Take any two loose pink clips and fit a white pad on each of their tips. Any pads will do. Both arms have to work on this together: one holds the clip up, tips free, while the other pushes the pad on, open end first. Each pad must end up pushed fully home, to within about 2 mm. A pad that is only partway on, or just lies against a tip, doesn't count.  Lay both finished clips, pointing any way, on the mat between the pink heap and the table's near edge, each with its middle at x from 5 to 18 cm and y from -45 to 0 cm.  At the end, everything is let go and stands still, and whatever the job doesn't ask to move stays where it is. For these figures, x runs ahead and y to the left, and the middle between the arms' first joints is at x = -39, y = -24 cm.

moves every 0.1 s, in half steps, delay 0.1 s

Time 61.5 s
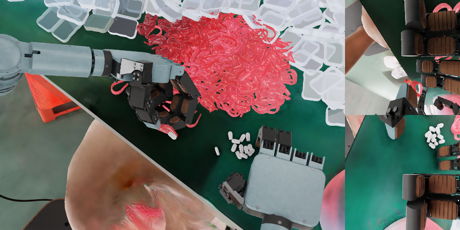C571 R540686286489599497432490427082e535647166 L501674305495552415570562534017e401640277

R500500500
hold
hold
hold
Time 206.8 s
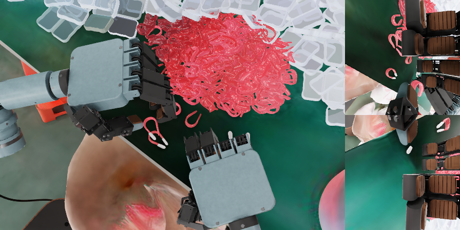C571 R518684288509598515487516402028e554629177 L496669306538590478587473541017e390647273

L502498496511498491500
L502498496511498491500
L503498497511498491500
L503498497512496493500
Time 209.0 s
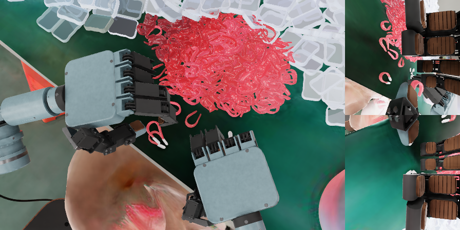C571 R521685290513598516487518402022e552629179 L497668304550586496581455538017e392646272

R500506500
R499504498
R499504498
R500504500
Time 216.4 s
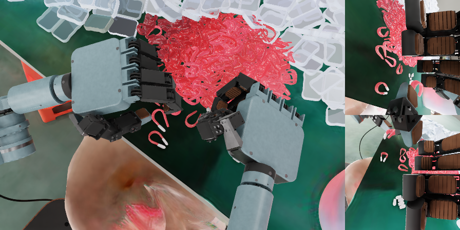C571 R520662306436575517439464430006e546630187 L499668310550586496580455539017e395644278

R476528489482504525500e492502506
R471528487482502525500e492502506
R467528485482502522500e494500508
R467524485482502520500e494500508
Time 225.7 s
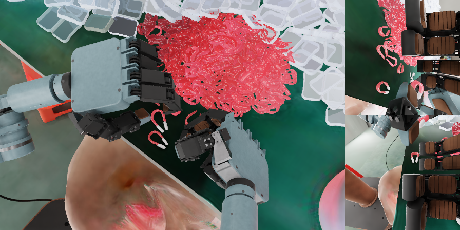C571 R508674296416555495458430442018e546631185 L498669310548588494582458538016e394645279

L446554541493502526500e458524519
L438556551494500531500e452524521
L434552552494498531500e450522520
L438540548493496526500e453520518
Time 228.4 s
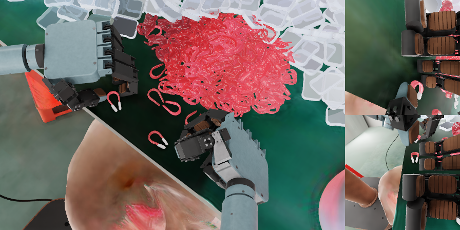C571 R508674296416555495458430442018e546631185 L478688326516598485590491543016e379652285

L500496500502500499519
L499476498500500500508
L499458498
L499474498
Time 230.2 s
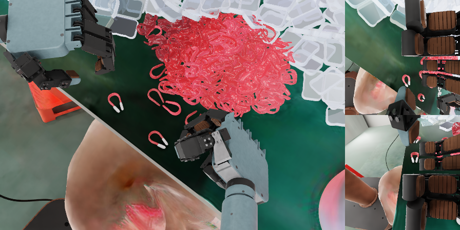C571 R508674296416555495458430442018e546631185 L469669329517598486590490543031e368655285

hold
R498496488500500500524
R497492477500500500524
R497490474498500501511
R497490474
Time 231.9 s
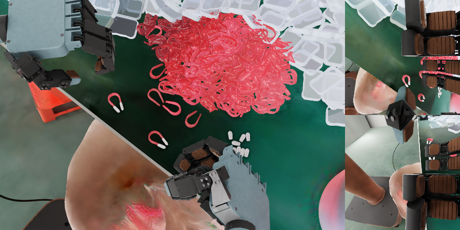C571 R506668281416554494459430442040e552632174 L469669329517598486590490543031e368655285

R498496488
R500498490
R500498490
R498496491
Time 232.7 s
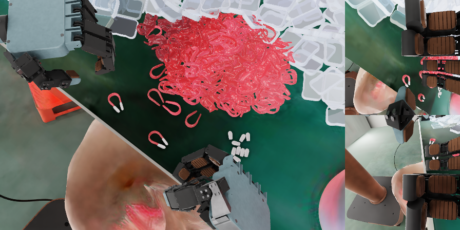C571 R505667277416554494459430442040e553632171 L469669329517598486590490543031e368655285

R499498496
R499498496
R499498496
R499498496
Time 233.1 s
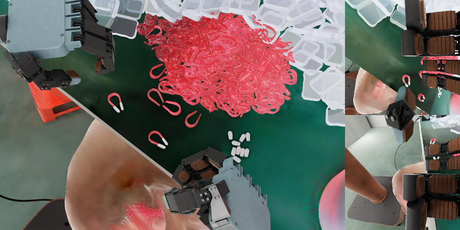C571 R505666276416554494459430442040e553633171 L469669329517598486590491543031e368655285

R501498494
R501498494
hold
R500500497
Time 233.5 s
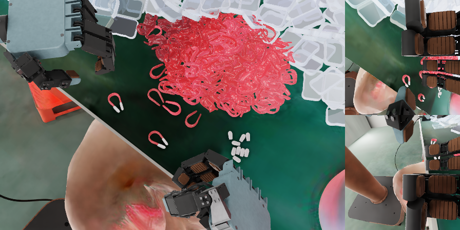C571 R505666275416554494459430442040e553633170 L469669329517598486590491543031e368655285

R499498496
R499498496
hold
hold
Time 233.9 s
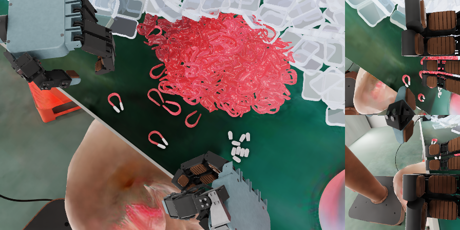C571 R505665274416554494459430442040e553633169 L469669329517598486590491543031e368655285

hold
hold
hold
hold
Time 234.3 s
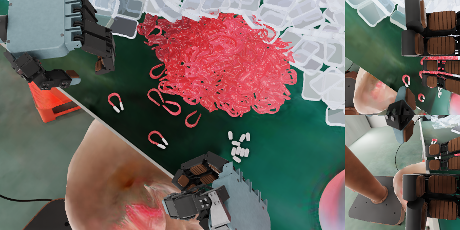C571 R505665274416554494459430442040e553633169 L469669329517598486590491543031e368655285

hold
hold
hold
hold
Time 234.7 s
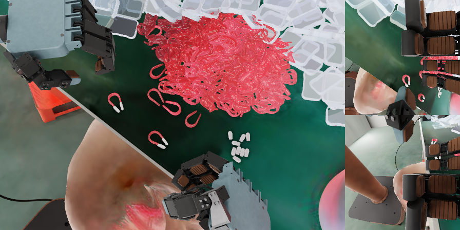C571 R505665274416554494459430442040e553633169 L469669329517598486590491543031e368655285

hold
hold
hold
hold
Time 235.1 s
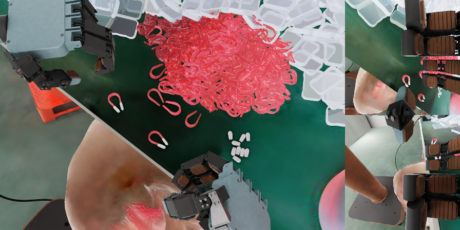C571 R505665274416554494459430442040e553633169 L469669329517598486590491543031e368655285

done
